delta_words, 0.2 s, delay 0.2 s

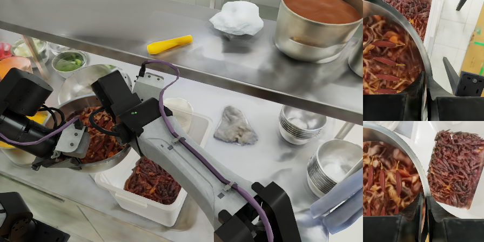R -113 551 410, -7 71 70, 96 25 -16, 6. L -229 543 311, 65 76 -1, -15 12 -98, 3. Camera 872, 0 78 63, 100 0 0

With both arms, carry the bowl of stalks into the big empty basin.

R left 42 up 8 away 22 tipaway 3 tipright 1 close 6 L left 43 down 4 away 17 tipaway 4 cw 3 tipright 2 close 3
